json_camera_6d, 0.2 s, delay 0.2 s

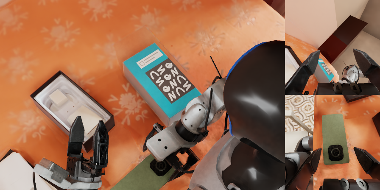R 35 151 772, -49 70 52, -61 -70 36, 81. L -96 52 630, 8 -100 2, 62 4 -79, 81. Camera 786, 0 -45 -89
{"right": {"position": [0.035, 0.151, 0.772], "rotation": [-0.619, 0.141, -0.773, -0.612, -0.703, 0.362], "gripper": 0.081}, "left": {"position": [-0.096, 0.052, 0.630], "rotation": [-0.784, -0.075, -0.617, 0.616, 0.038, -0.787], "gripper": 0.081}}

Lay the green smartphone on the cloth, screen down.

{"right": {"position": [0.039, 0.143, 0.754], "rotation": [-0.568, 0.093, -0.818, -0.627, -0.693, 0.356], "gripper": 0.082}, "left": {"position": [-0.096, 0.052, 0.630], "rotation": [-0.781, -0.082, -0.619, 0.618, 0.037, -0.785], "gripper": 0.082}}
